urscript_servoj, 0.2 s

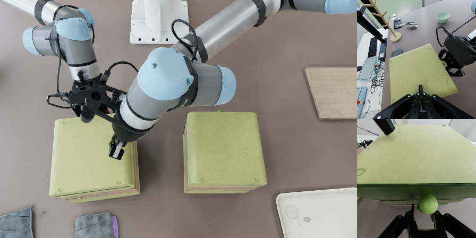R joints 32 -66 96 -64 81 63, 557 -193 102, 57 5 -82, 9 -100 0, 43. L joints -46 -163 -47 -127 -129 31, 662 -120 243, 5 -45 -89, -96 22 -16, 0. Camera 850 8 806, -41 6 -91, 5 100 4
servoj([0.5586, -1.1578, 1.6815, -1.1216, 1.4058, 1.0942]) # right
rq_move(128) # right
servoj([-0.8096, -2.8514, -0.8274, -2.2195, -2.2492, 0.5361]) # left
rq_move(254) # left

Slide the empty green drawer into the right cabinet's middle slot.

rq_move(116) # right
servoj([-0.8116, -2.8493, -0.8299, -2.2175, -2.2506, 0.5376]) # left
rq_move(138) # left
